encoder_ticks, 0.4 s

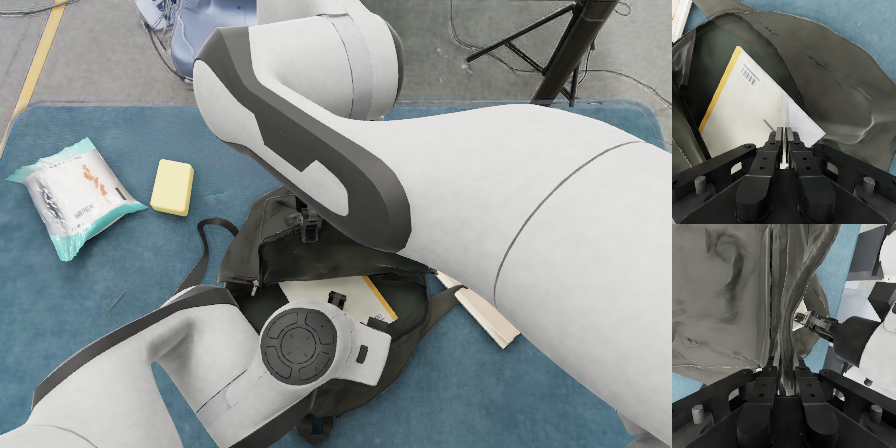R joints 3 25 26 -93 2 92 64, 490 29 252, -44 1 -90, -89 -17 43, 9. L joints -40 3 8 -156 19 170 13, 374 2 93, 21 -5 -98, -93 31 -21, 3. Camera 242 -20 847, 39 2 -92, 2 -100 -1
2083,2327,2342,995,2074,3097,2771,9,1591,2080,2142,274,2266,3982,2193,3

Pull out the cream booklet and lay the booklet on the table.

2082,2325,2341,997,2076,3086,2775,0,1584,1941,2094,265,2064,3729,2337,0
